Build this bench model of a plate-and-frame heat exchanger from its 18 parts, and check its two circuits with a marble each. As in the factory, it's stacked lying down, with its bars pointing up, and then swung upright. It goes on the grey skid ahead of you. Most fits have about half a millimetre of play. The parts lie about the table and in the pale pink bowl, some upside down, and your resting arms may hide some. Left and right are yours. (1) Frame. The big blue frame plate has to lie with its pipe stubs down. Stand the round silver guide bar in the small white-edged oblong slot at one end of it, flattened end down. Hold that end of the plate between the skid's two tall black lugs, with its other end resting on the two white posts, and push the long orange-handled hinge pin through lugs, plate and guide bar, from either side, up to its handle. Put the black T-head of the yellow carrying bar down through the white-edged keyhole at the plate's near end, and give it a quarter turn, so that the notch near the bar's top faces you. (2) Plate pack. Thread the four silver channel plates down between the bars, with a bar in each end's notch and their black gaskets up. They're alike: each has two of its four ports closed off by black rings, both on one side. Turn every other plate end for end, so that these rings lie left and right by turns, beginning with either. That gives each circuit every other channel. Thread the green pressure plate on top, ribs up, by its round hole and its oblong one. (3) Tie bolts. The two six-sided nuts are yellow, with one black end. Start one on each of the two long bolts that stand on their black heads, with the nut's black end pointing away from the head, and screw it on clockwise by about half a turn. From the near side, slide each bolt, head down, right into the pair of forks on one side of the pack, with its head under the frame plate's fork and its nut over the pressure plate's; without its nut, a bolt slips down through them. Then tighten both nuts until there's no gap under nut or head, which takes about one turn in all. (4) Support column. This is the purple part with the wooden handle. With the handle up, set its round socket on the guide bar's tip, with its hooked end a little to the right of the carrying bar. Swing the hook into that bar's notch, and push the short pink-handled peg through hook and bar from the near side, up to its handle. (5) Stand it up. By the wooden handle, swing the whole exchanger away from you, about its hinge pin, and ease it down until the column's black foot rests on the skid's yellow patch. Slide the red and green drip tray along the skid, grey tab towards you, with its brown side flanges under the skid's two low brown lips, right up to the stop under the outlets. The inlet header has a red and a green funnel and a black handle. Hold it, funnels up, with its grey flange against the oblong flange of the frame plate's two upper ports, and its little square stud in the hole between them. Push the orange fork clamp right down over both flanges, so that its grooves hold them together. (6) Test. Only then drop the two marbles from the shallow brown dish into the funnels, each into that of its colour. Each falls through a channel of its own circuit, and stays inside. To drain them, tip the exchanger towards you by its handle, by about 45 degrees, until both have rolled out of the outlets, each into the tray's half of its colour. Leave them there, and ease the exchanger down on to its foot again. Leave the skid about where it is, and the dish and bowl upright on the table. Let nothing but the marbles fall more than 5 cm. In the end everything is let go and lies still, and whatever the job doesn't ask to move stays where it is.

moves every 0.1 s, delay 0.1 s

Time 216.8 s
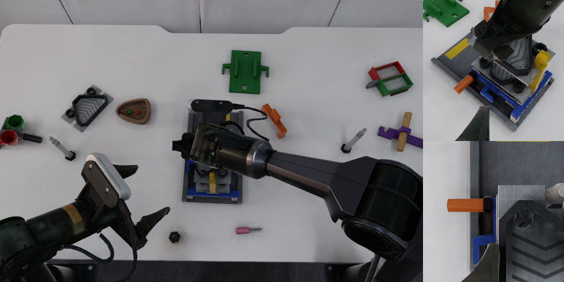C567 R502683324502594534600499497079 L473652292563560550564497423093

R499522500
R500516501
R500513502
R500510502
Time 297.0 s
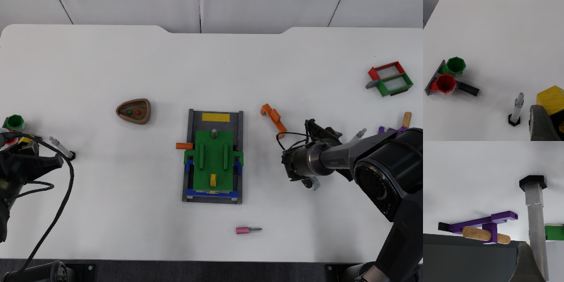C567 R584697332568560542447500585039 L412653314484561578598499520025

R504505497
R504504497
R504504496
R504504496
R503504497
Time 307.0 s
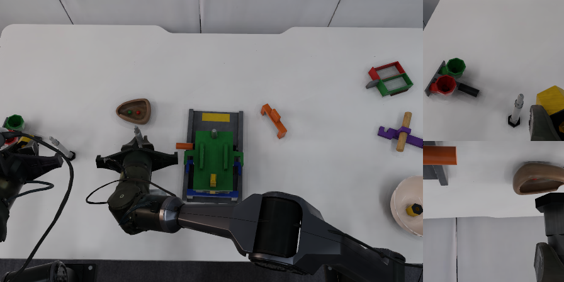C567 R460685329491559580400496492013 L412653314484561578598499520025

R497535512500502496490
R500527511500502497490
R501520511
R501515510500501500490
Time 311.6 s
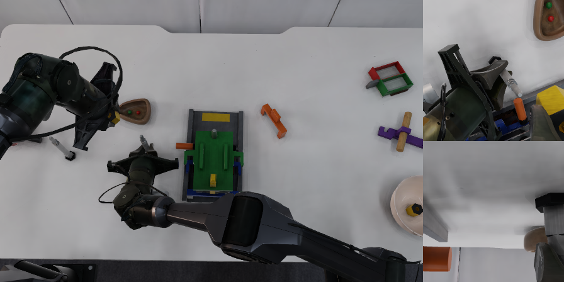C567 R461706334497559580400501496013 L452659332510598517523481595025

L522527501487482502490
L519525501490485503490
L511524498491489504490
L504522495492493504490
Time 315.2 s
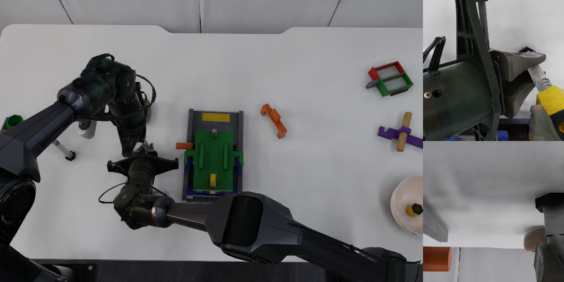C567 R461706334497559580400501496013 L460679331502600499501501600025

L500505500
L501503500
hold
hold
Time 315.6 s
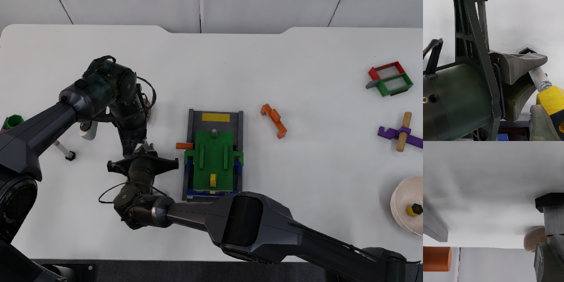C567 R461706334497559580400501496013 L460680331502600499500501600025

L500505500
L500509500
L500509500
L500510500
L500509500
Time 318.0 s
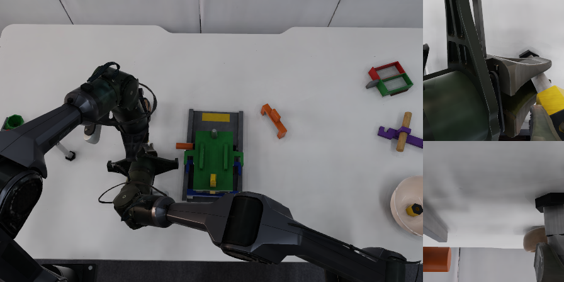C567 R461706334497559580400501495013 L461685331503600499500501600025

L499503499501532501490
L500503498501545501490
L499503498501554501490
L499502498501556501490
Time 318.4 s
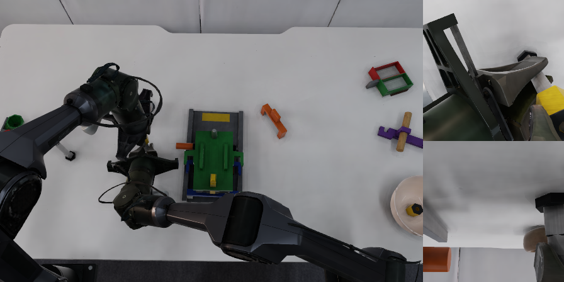C567 R461706334497559580400501496013 L460685331503600500541499591025

L499502498501557502490
L499502498501556502490
L499502498501556502490
L498502498501557502490
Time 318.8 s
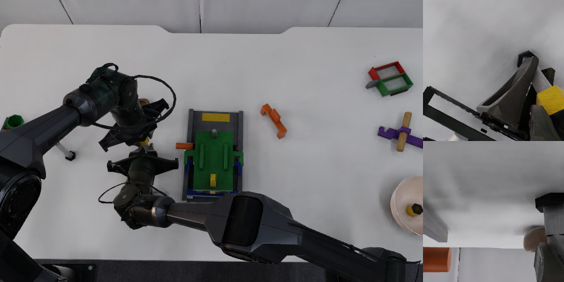C567 R461706334497559580400501496013 L460686331502600500586498550025

L498502499501557502490
L499501499500557502490
L499501499500557502490
L499501499500557502490
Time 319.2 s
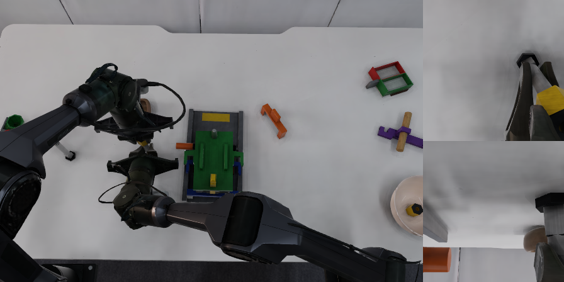C567 R461706334497559580400501496013 L459686331502600500599498490025

L499501499500557501490
L499501500500557501490
L499501499500539501490
L499501500500521501490
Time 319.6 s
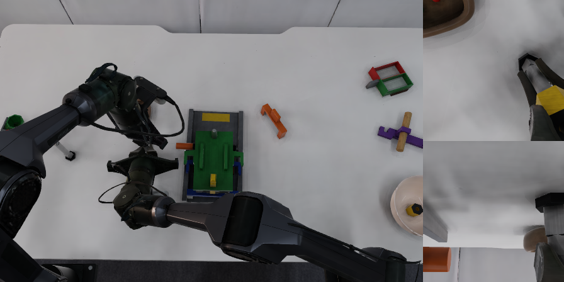C567 R461706334497559580400501496013 L459686331502600500576499435025

L499501499499507501490
L499500499499503501490
hold
R500500500500500500528
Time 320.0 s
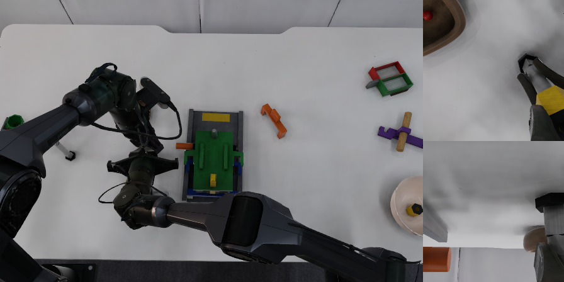C567 R461706334497559580400501496013 L459686331502600500573499432025

R500500500500500500528
R500500500500500500521
hold
hold
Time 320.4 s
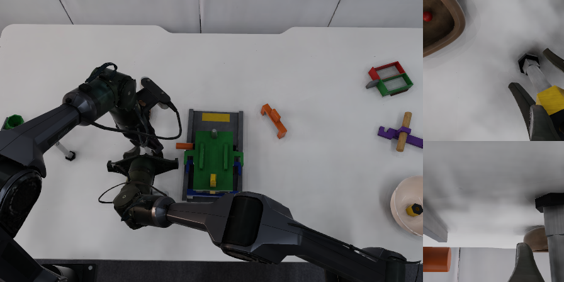C567 R461706334497559580400501496040 L459686331502600500572499431025

hold
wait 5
R500493490
R500486481
R500481473 L500494500
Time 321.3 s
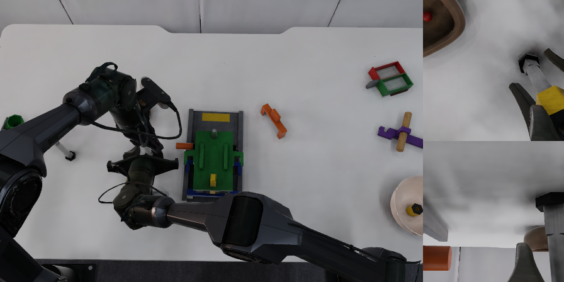C567 R461704333497559581400502495040 L459686331502600500572499431025

R501479468 L500489499
R503482463 L500484500
R505485460499500498500 L501479501
R503490456499499497500 L504474502502497499490
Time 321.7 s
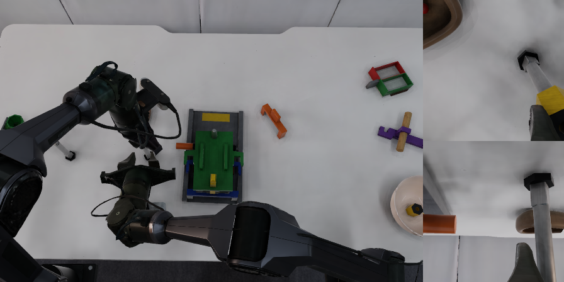C567 R460697322496558581400502494040 L458685330500600496572498431025

R501494453498497497500 L507470501503495498490
R499498452498496498500 L509467500504493498490
R501500467498498499500 L509472501504495498490
R501501467497497499500 L512477499504492498490
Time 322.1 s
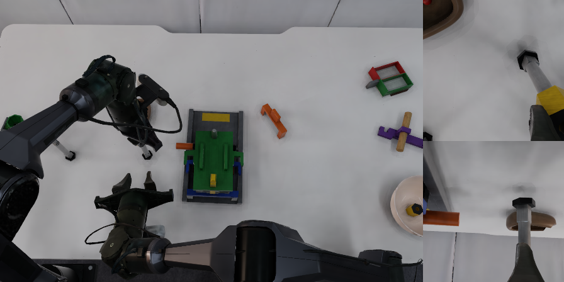C567 R459694308494558581401504489040 L459680329499600496576498435025

R501501464497496499500 L514481497504489498490
R501501457496494499500 L517481495504486498490
R501501465497495499500 L514483497504489498490
R504502464497495499500 L514485497504488497490
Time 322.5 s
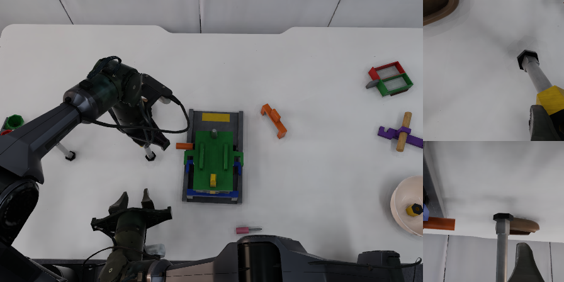C567 R458694297490560579401505483040 L462679327498600495583499444025

R506502462496495498500 L515486497504487497490
R508502456496494498500 L517487496504485497490
R506502465496496498500 L515488497504489497490
R511502466497496498500 L515489497504488497490
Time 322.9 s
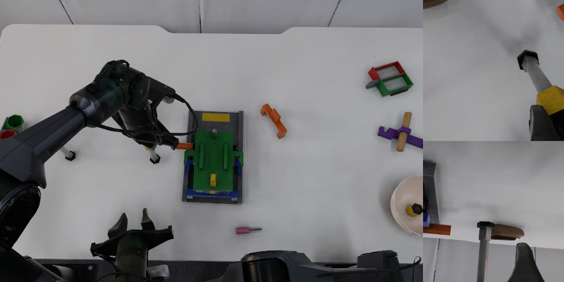C567 R459693285485562577403506477040 L466678325498600495590499455025

R517501465496496497500 L515490495504487497490
R521501460496495496500 L517492493504485498490
R516501468497496497500 L513491495504489498490
R522501471497497497500 L514492496504488497490
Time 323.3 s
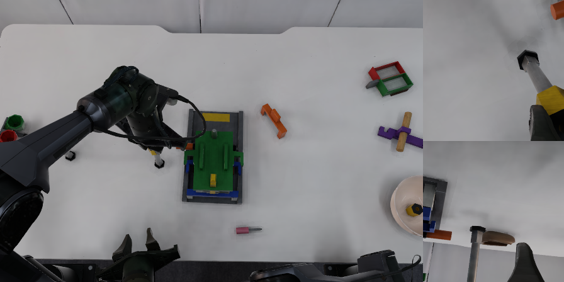C567 R463693276484565574404508472040 L469679322497600495595501468025

R529500469497497496500 L514493495504487497490
R534498459496495495500 L516494494504485497490
R500500500500500500500 L500500500500500500490
R500500500500500500500 L500500500500500500490
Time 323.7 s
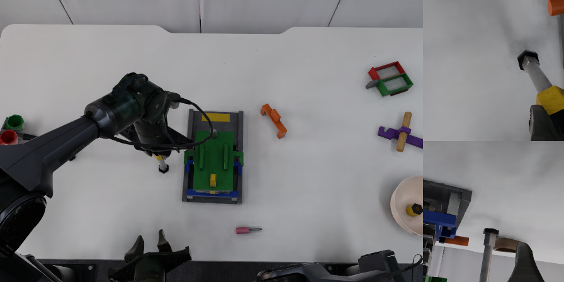C567 R470695278490566574404513476040 L471680319497600494598502479025

R491493493500497502500
R492492493499497503500 L503495502
R495495497 L503494502502498498490
R498497498 L503494502502499498490
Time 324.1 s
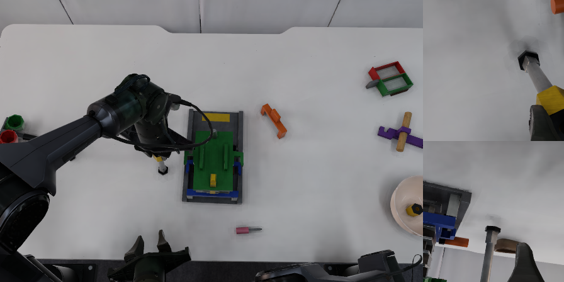C567 R469694277488566574404511475040 L471681320496600493597502476025

R498499498 L503493502502499498490
R498499498 L503493502502499498490
R498499498 L502494502502499498490
R499500498 L502494502
R499500499 L502495502
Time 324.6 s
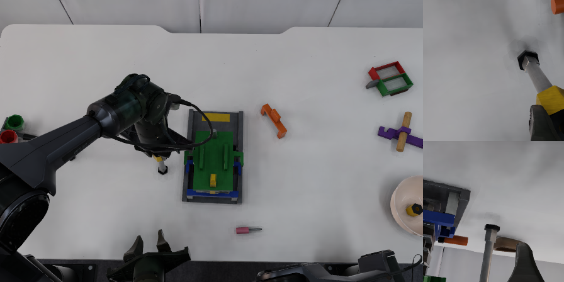C567 R468694277488566574404510475040 L471680320496600494597502477025

L502496501
L501498501
hold
hold
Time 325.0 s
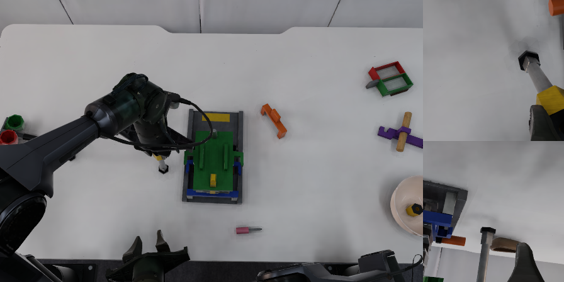C567 R468694276487566574404510474040 L471680320497600495597502477025

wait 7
R502489508499501501500
R504476516497501503500
R519477515493505505500
R533484512489509505500
R535494506488510504500
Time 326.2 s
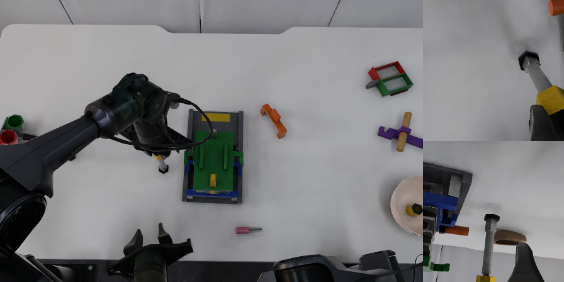C567 R472686281486569571403505475040 L471680320497600495597502477025

R538502499487513504500
R540505494486515504500
R534506494488514503500
R536505495488516504500
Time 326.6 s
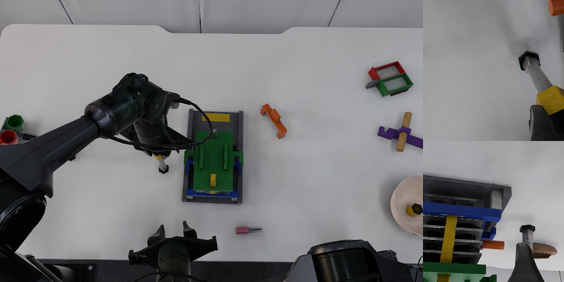C567 R485686279492578562401500487040 L471680320497600495597502477025

R539503496488518506500
R531502498490515505500
R532502498490517505500
R536502498490520506500
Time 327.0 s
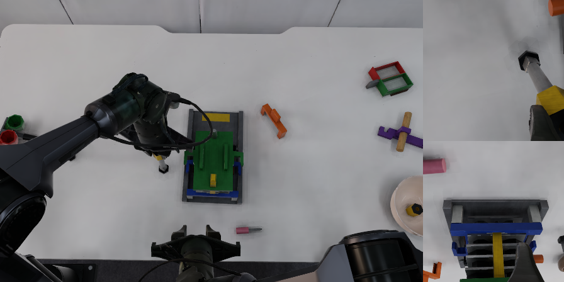C567 R495686279497583555400495501040 L471680320497600495597502477025

R541502497489523507500
R541502497489525507500
R537501496489525508500
R534501496490525509500
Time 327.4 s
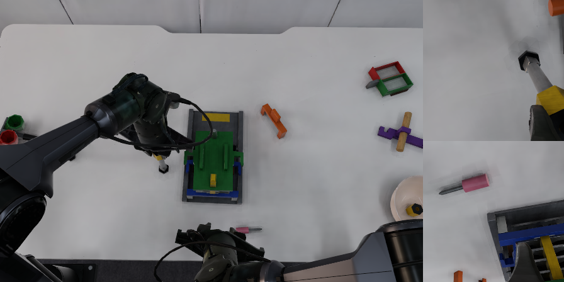C567 R509685278503589546404490526040 L471680320497600495597502477025

R530500495490525510500
R527500495491525510500
R523499496491525510500
R521499496491525511500
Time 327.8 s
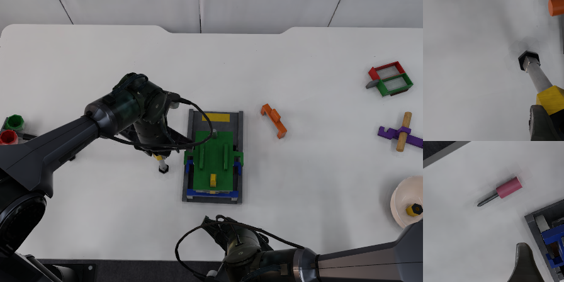C567 R518684277504593537415484549040 L471680320497600495597502477025

R518499497491524511500
R516499497492524512500
R514499497492524512500
R512498498492525513500
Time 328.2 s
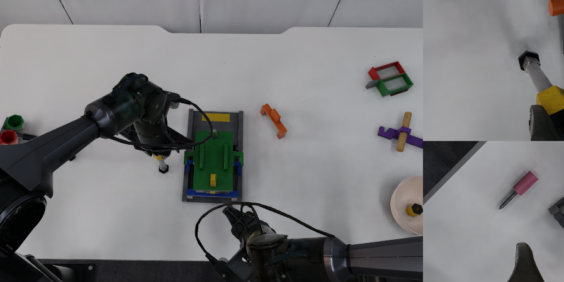C567 R524683277501596530431479570040 L471680320497600495597502477025

R510498498493524513500
R508497499493524513500
R506496500493524513500
R505495501493524514500
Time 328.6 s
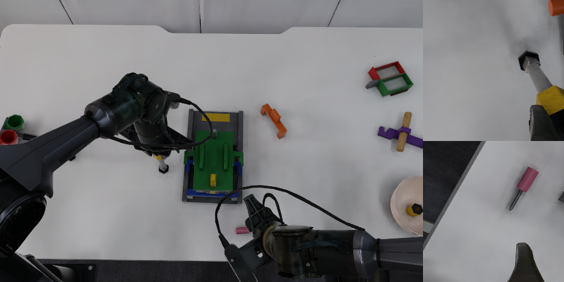C567 R528682277495597524453476585040 L471680320497600495597502477025

R504495501494524514500
R503494502494523515500
R501493503494523515500
R499491504494523516500
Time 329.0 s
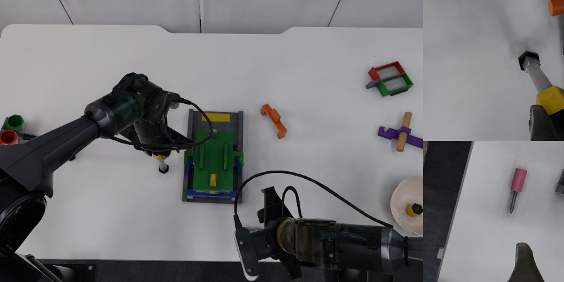C567 R529680279485596522477475594040 L471680320497600495597502477025

R498490505495522517500
R498490506495522517500
R498489508496522517500
R497488509496522517500
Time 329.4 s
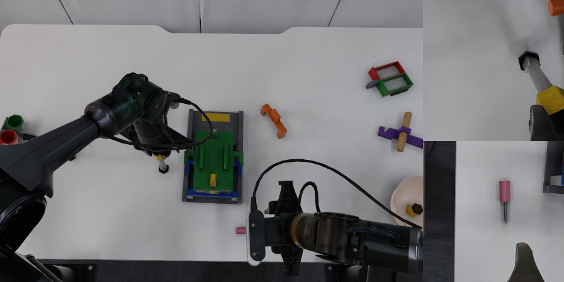C567 R530676281474594523503477597040 L471680320497600495597502477025

R497486510496521518500
R497485511497521518500
R497484512497520519500
R497483513498521519500
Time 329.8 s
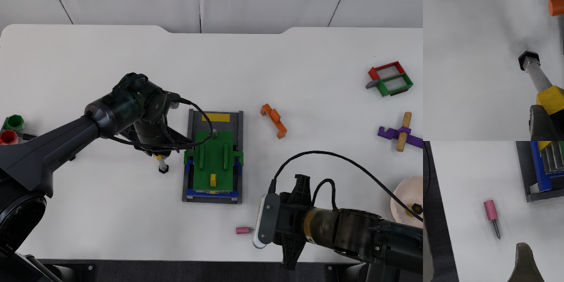C567 R529672284463588528527481594040 L471680320497600495597502477025

R498481515499520519500
R499480516499520520500
R501478518501519520500
R501476519501518520500
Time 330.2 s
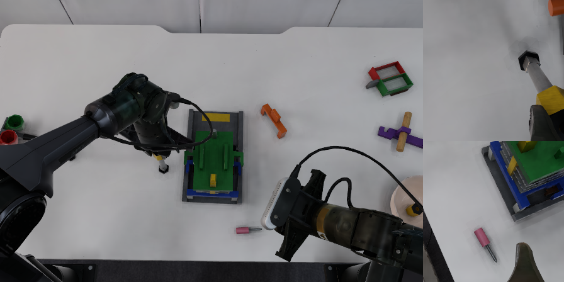C567 R530666289453580537549489586040 L471680320497600495597502477025

R503474520502518520500
R503473520503518520500
R505471520504518520500
R507470520504517520500
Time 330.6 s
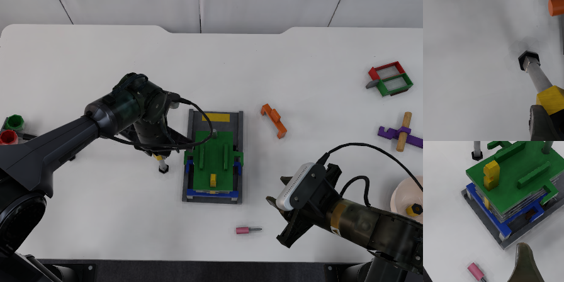C567 R531658295446568550566498575040 L471680320497600495597502477025

R505479514503512514500
R501488508501506508500
R499495504500503504500
R498497502
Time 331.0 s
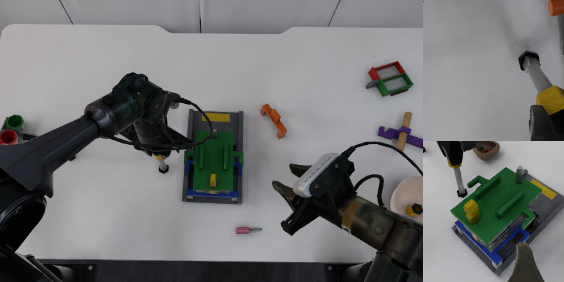C567 R533653299444560557573503568040 L471680320497600495597502477025

R498497501
R497498501
R497498501
R498498500
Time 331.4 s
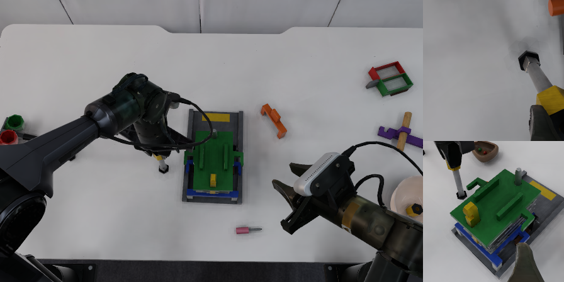C567 R533652299444559558574505567040 L471680320497600495597502477025

hold
hold
hold
L506500496501493500490
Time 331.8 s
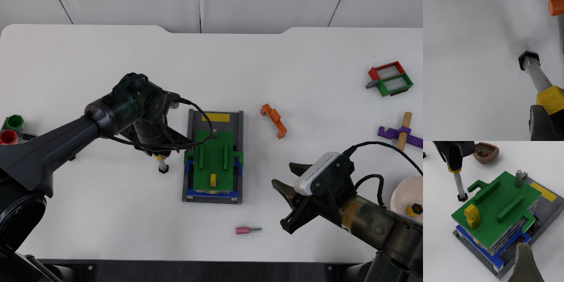C567 R532652299443559558574505567040 L471680320497600495597502477025

L512500493502487500490
L516500488502482500490
L517501486502480500490
L515502486502481500490
